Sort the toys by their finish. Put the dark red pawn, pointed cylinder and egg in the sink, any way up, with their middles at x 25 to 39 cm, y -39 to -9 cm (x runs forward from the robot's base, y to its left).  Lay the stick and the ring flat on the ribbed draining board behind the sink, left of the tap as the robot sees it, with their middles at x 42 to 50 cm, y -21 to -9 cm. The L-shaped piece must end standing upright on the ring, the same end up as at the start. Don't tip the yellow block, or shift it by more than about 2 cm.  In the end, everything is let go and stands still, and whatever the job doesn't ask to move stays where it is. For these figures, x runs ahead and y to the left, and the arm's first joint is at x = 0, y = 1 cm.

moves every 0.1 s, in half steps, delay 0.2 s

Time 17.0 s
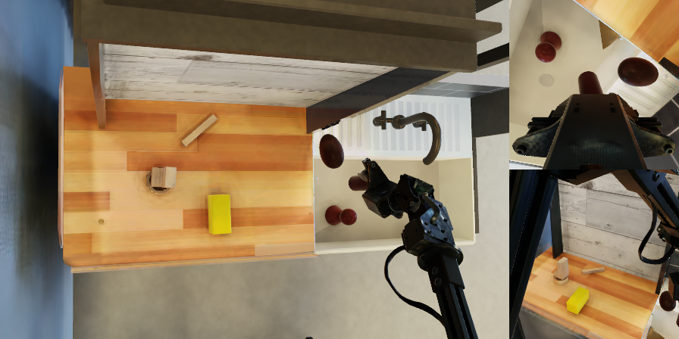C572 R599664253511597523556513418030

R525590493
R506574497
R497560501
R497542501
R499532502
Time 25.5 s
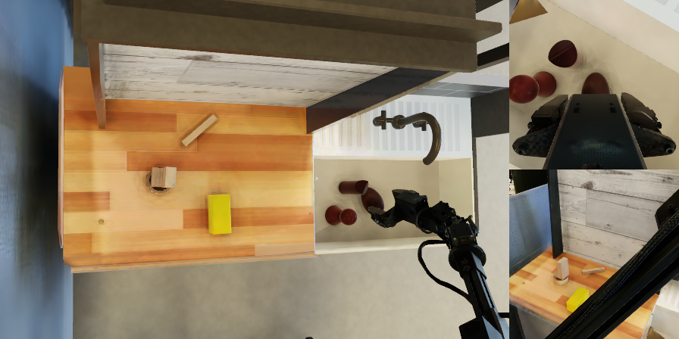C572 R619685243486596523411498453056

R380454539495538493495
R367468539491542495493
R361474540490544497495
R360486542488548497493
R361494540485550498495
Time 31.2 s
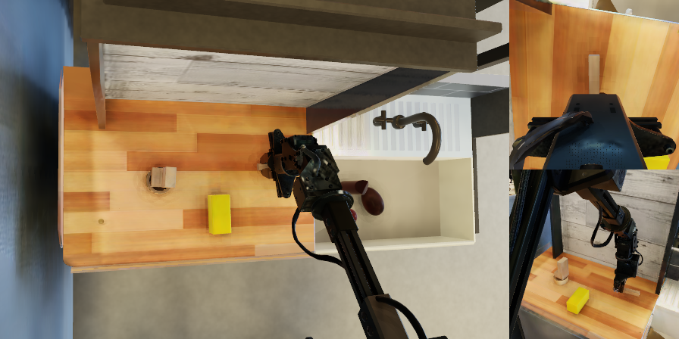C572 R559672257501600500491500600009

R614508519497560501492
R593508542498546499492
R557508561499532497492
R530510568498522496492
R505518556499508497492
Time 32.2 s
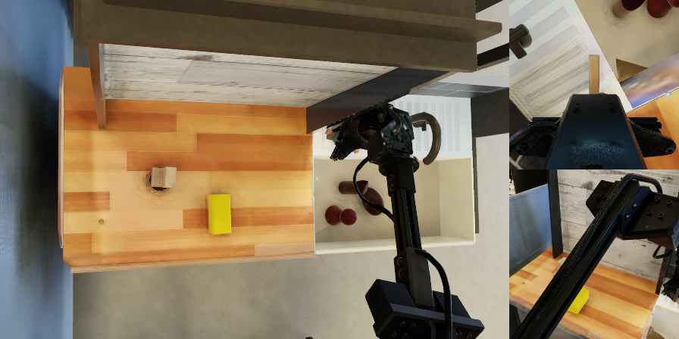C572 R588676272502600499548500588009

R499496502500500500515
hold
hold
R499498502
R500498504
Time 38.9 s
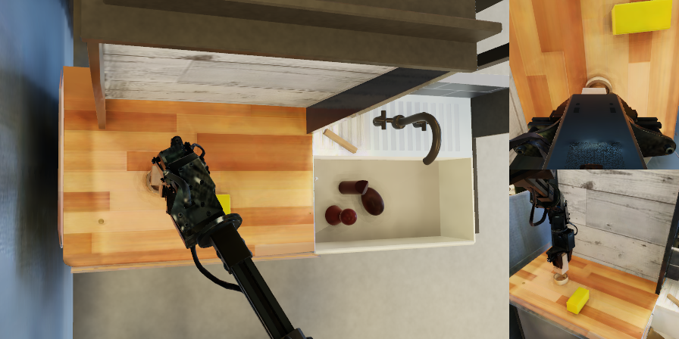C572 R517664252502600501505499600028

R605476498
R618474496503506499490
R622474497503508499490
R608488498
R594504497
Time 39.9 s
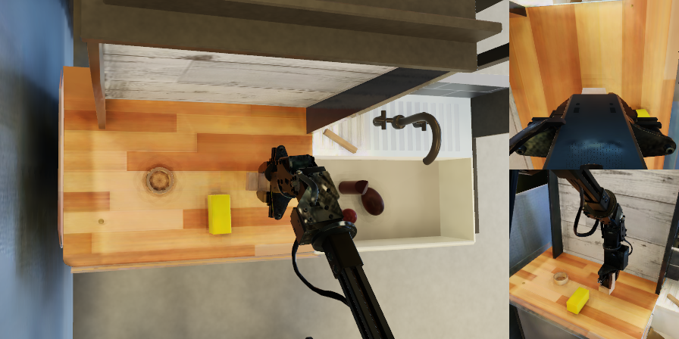C572 R553665250503600501504499600028

R499528495
R501512498498500499522
R501496503500500500522
R501496503500500500515
R502498501
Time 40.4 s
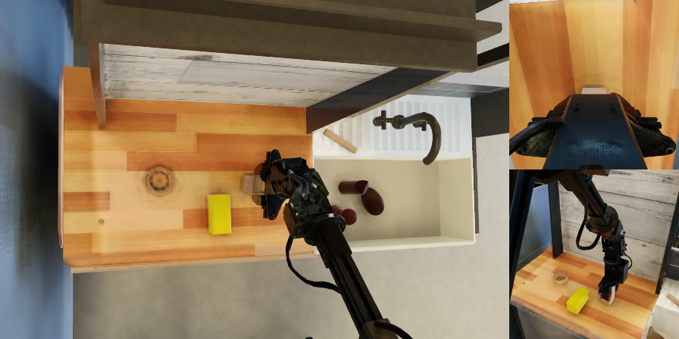C572 R553672250503600500505500600040

hold
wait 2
R504478505
R504456509502500501500
R494444506502496501500
R484436507504492500500
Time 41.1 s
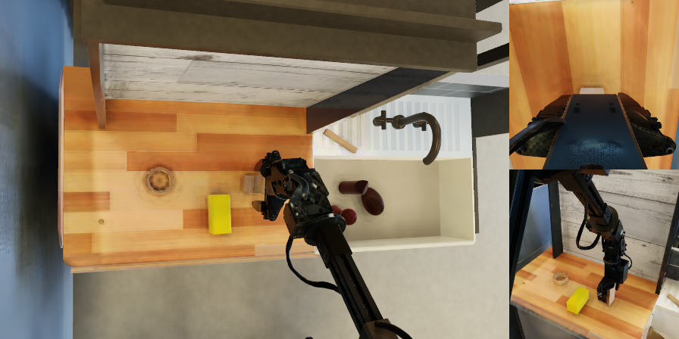C572 R553671249503600498505502600048

R463464504501480498500
R445492503499470497500
R405514505501444498500
R379522509504424500500
R371530504500418500507
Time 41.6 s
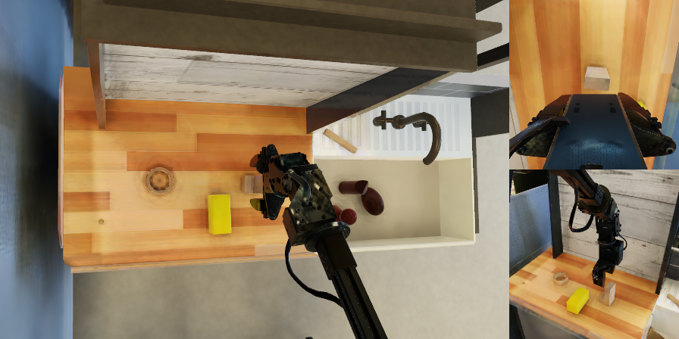C572 R547662251503600501491500600048

R374530494494418499507
R393530494496440500505
R409532494497460501500
R438530499500482500500
R460528505503496502500
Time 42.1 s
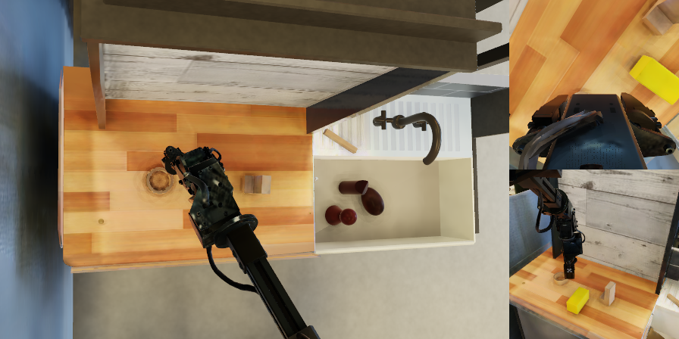C572 R521668252502600502437499578055

R486514501
R503502499498500499500
hold
hold
hold
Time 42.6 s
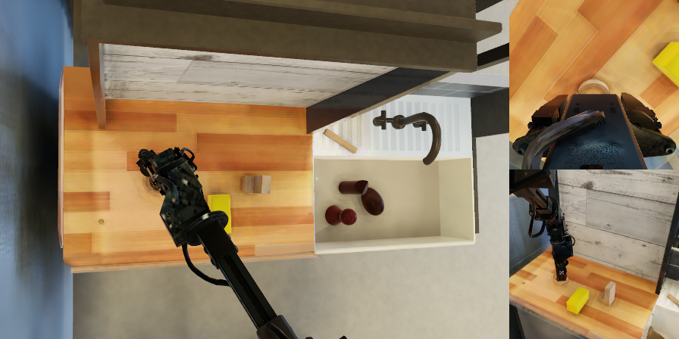C572 R515672252502600502432500574055

hold
R497512505502500501500
R495522509503502502500
R492528502
R490530497502496501500
R499524497500498500500
R506520494
R503510495498500499489
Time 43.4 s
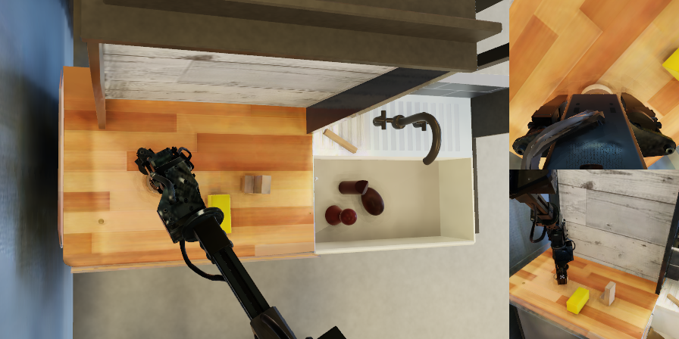C572 R515676252501600503433499574055

R502500497498500499489
R501500498498500499476
R502502497498500499482
R502502497498500499489
R502502497498500499489
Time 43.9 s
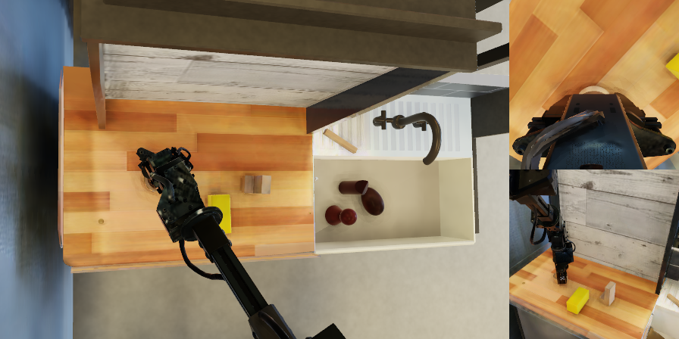C572 R515677253501600503433498574040

R501502498500500500489
R502484497
R502464497
R503462495
R501460498
R502484497
R502504497
R501508494
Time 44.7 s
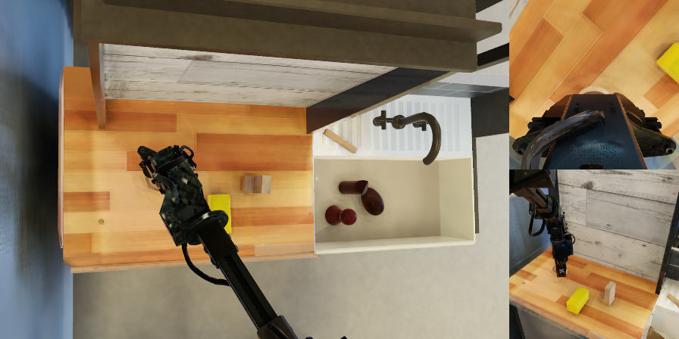C572 R515671253501600504433498574039

R503504495
R503504495
R503504495
R503504495
R501504494
R503504495
R503504495
R503504495
R503504495
R503504495
R503504495
R503504495
R502504497
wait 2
R500476500499498497490
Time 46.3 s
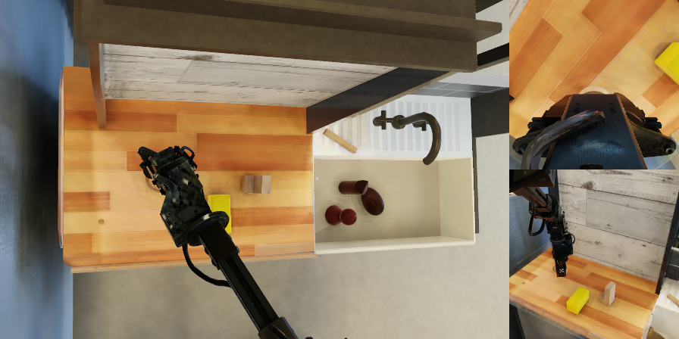C572 R515670252501600503433498574039

R503454499501496498490
R533444503500498500490
R561438506500502500490
R594454513499506502490
R618468524503508506490
R633484526502508504490
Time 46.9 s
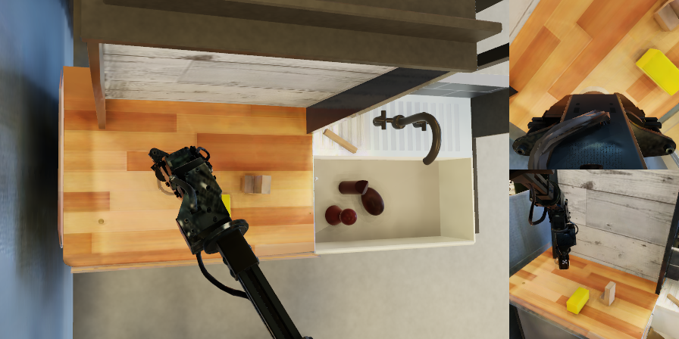C572 R520661252502600502431500572039

R638494522502508501490
R638508522500508500490
R638518517497508501490
R638520506497506501490
R638520492499508502490
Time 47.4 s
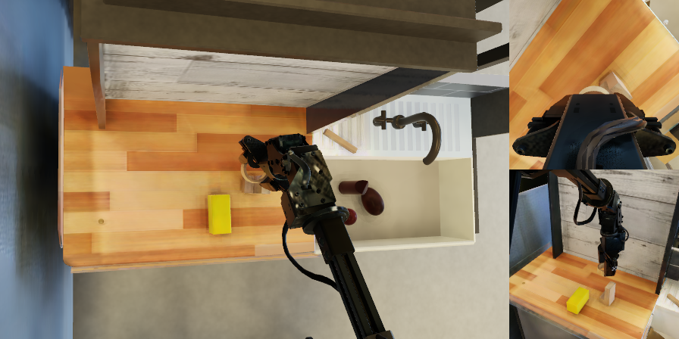C572 R551659256502600501431500572039

R638512497499508502490
R638506501499508502490
R633508526500508500490
R627508548
R606518561499502497490
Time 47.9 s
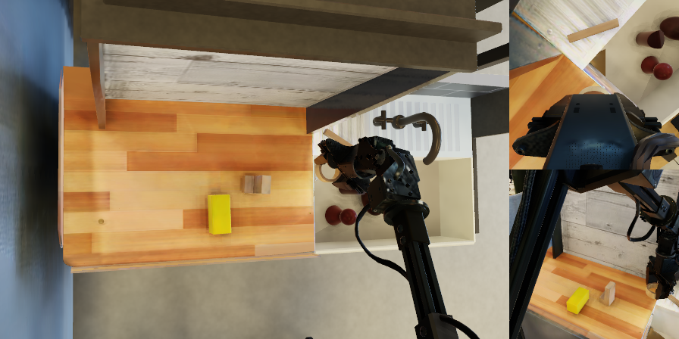C572 R582662258501600501431500573039

R586526563
R560544553
R540558539
R519562523498500499490
R504556516504498498490
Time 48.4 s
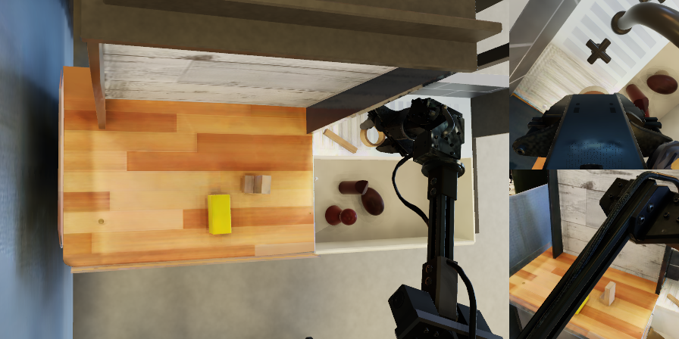C572 R601667272502600502433500574039

R501540510503500499490
R501524505503502499490
R502508501500502500517
R500498500500502500517
R500498500500500500513
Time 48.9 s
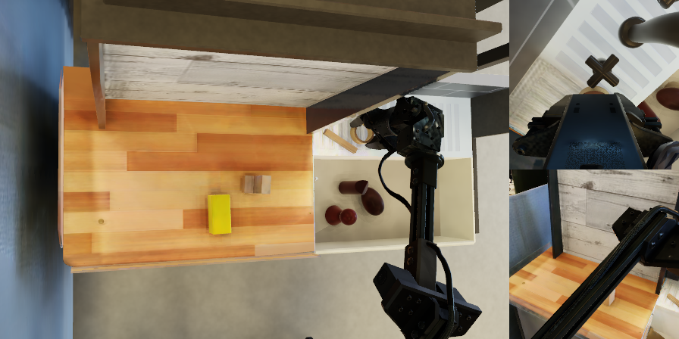C572 R603677274502600501433501574041

hold
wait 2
R502472501
R503446499499500497500
R478438485502488501500
R453438470505476503500
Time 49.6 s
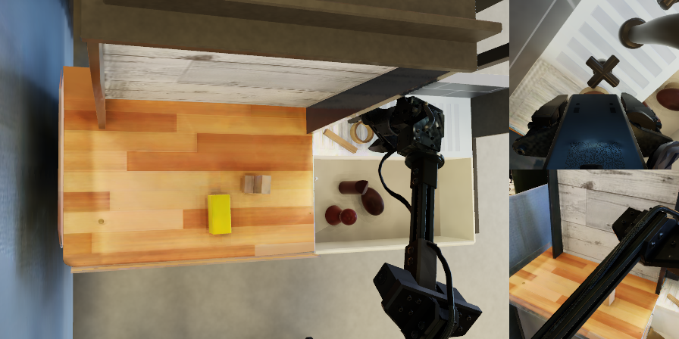C572 R603676274502600501433501574055

R431450435503460502493
R415458412504448500493
R393466413502440501490
R382470429503436502493
R368476461503440502491
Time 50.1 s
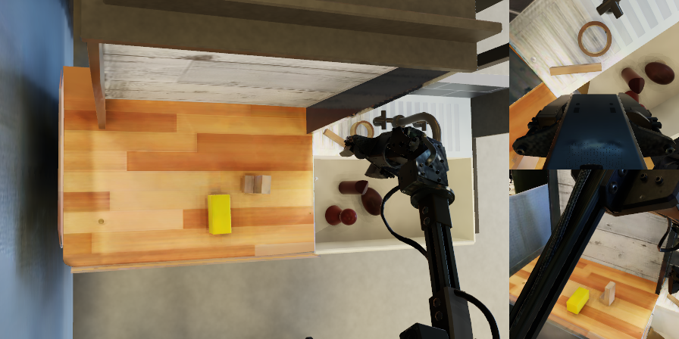C572 R591665259501600501414501551048

R358480482502444501495
R371484492503458499500
R386490490501474498500
R422506492499486497500
R451522493498492496500
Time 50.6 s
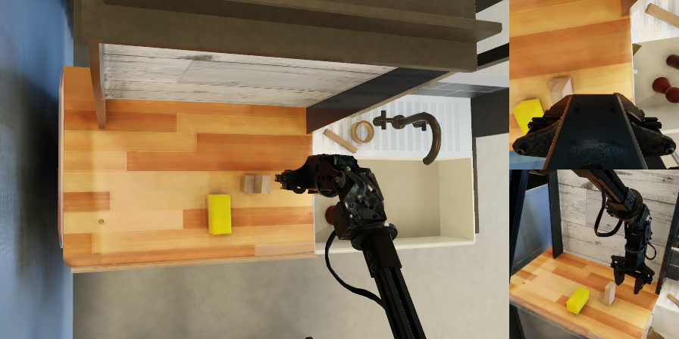C572 R562661251500600502401499511039

R479514497498496499500
R495498501
R499498502
R500498504
hold
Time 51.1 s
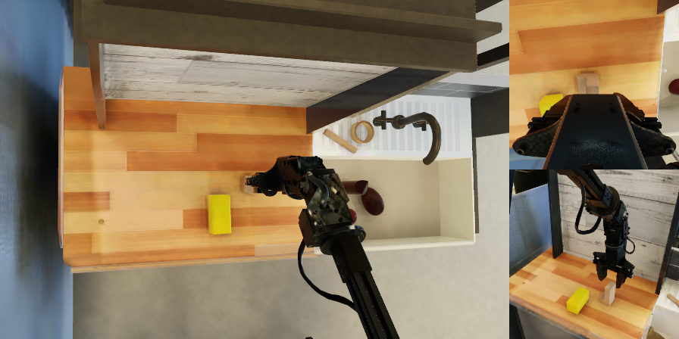C572 R554661250500600502400500507039

hold
R495522497
R488542493499500502500
R493550496
R500552493
R501540494
R499528495
R501510498500500500480
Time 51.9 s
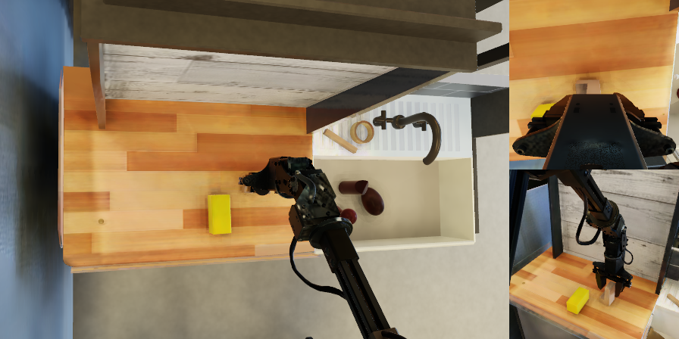C572 R554669251500600502400500508039

R501498503502500501480
R501496503502500501476
R498498503502500501486
R499500502502500501492
R499500502500500500492
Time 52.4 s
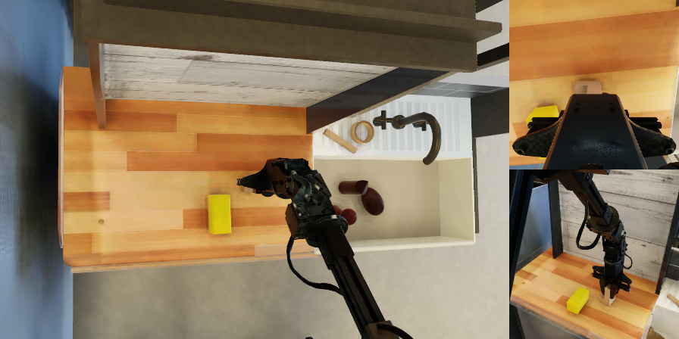C572 R554671250500600502400500508014

R499500502500500500492
R497478505
R498456508503500502490
R500454507504500500490
R502456508504502498490
R501480503
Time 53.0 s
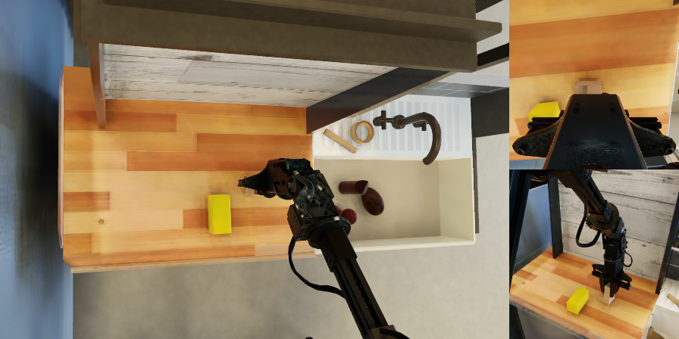C572 R554668250500600501400500508014

R500500500500498500490
R500504500
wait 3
R522496506500504500490
R543492509500506500490
R580494514500518500490
R609498515497532501490
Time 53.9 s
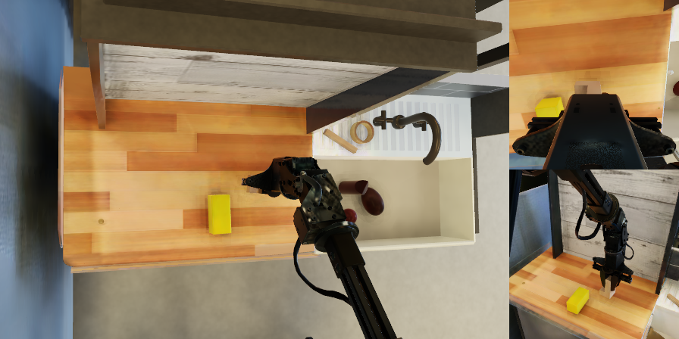C572 R555665250500600502400500508015

R630494519499550502490
R637494519500560500490
R633492538499560497490
R628492553499556497490
R609498563499544497490
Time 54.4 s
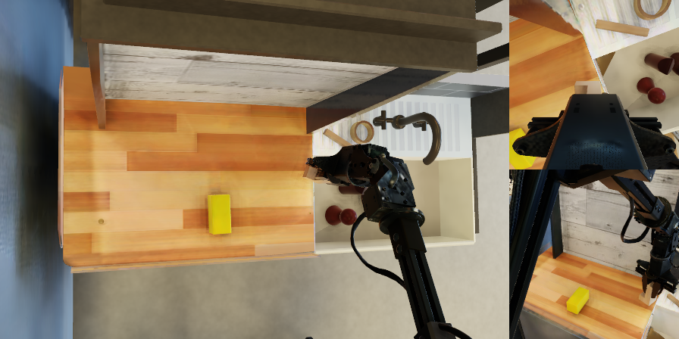C572 R580662256501600502408500539015

R596504562498534499490
R573514549498520499490
R556520539500510500490
R526532519
R503540506499500502490
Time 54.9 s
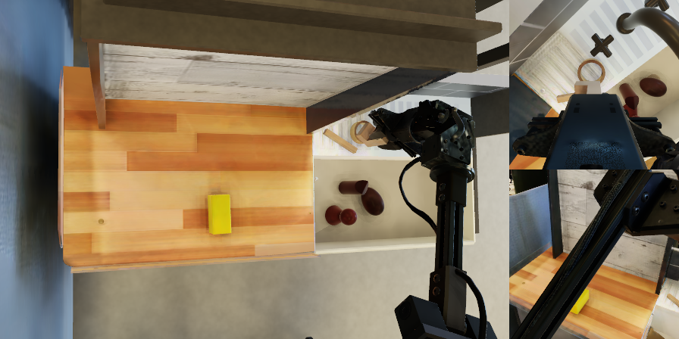C572 R601661271502600502422500563015

R497518501502500501490
R498496503
R501490505
R501494503
hold
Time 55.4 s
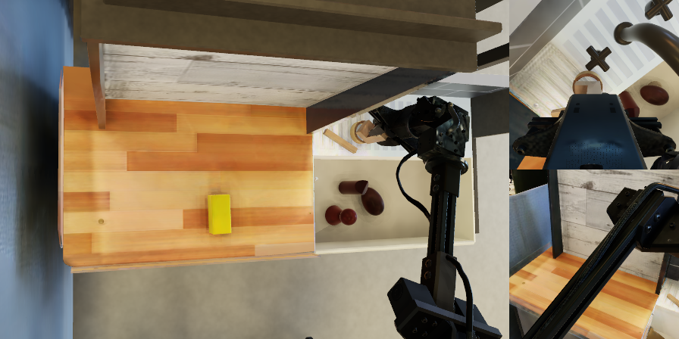C572 R603666272501600500423501564015

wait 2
R501506503500502500490
R501512503497502501490
R501514505
R501516505503498499490
R500508500503498499521
R500496500500500500521
R499496497499500502516
hold
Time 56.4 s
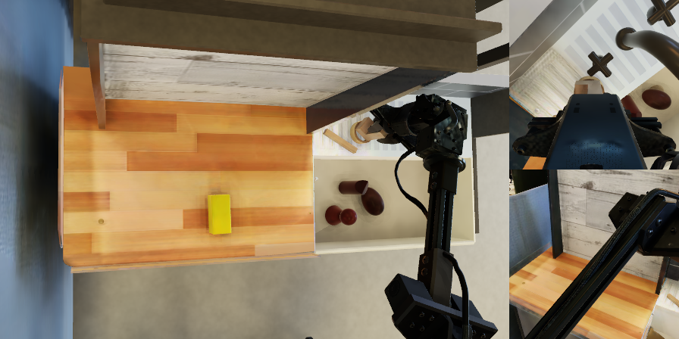C572 R604667273502600502423500564025

hold
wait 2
R504476500
R510452499
R499444490
R492442486498500499500
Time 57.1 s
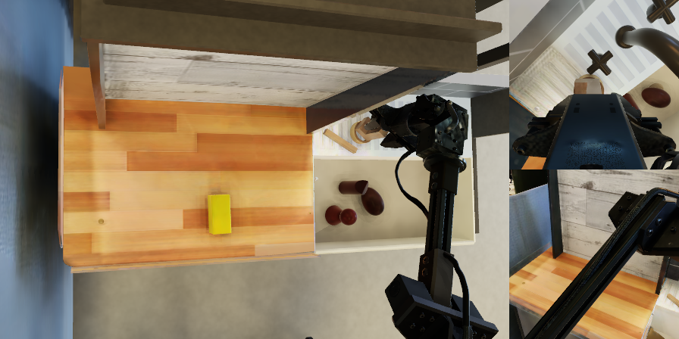C572 R603666273501600500423500564034

R469448466500500500500
R449458448504500498500
R447462439
R447462444
R462474457
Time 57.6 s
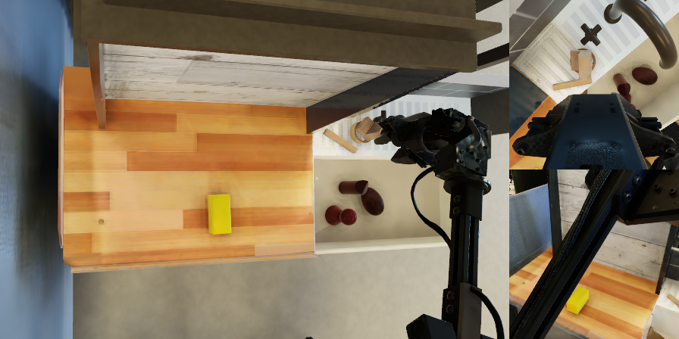C572 R599654264501600501424500565034

R476484470
R491494488
R501502494498498499500
R501504498
R498504499
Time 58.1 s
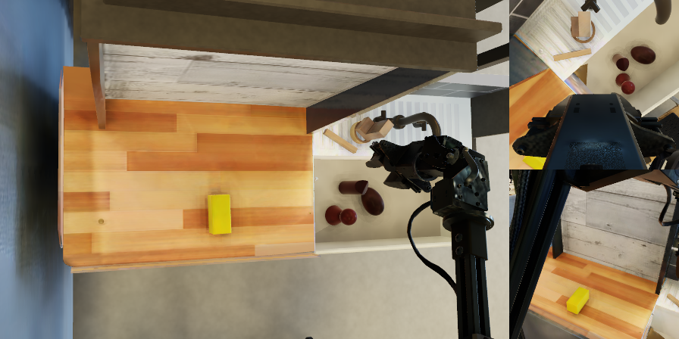C572 R593649256502600502423500564034

hold
R500504500
hold
hold
hold
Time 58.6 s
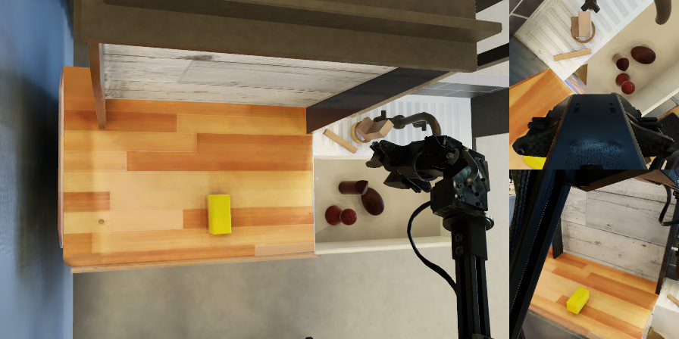C572 R593649256502600502423500564034

hold
hold
hold
hold
hold
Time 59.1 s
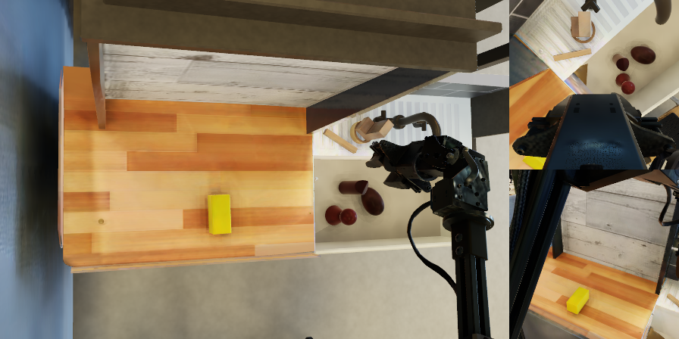C572 R593649256502600502423500564034

hold
hold
hold
hold
hold
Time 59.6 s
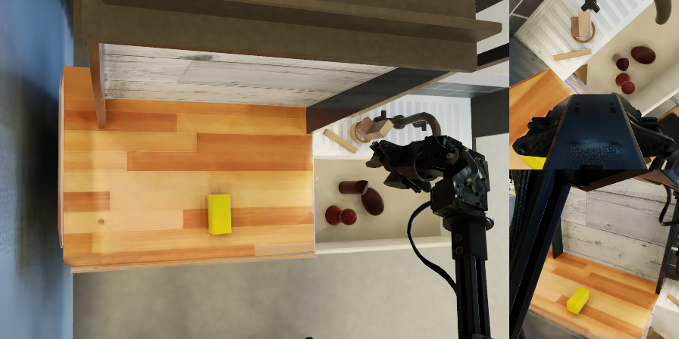C572 R593649256502600502423500564034

done
